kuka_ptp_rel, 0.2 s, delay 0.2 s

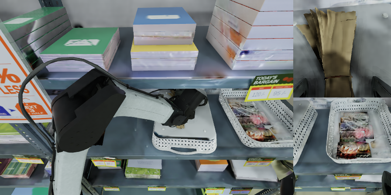R joints 53 7 53 -91 41 36, 105 -355 229, 84 3 -54, 1 -100 -4, 98. L joints -56 114 72 -1 -32 -32, 359 -61 98, 79 -21 -57, -21 -98 8, 71. Camera -87 74 557, 74 2 -67, 1 -100 -2

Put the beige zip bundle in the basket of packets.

L: PTP_REL {A1 0.01, A2 0.00, A3 0.04, A4 -0.13, A5 0.02, A6 -0.04}
L: GRIP(20.0)
